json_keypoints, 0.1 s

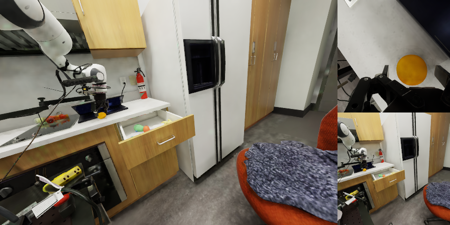R 386 529 167, -23 5 -97, 75 65 -14, 87. Camera 252 -374 355, 62 72 -31, 71 -69 -16
{"arm": {"points": [413.8, 522.9, 283.5, 346.6, 494.1, 174.5, 426.3, 563.3, 159.2]}}

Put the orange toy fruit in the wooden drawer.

{"arm": {"points": [410.1, 522.3, 281.4, 343.7, 492.2, 172.1, 423.4, 562.2, 156.9]}}
